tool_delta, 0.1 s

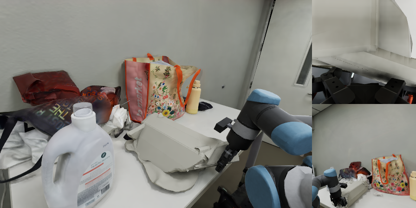R 288 385 486, -14 98 16, 70 -1 71, 85. Camera 446, 3 32 95, 100 -8 0

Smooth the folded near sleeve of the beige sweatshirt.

R492499492500494506501
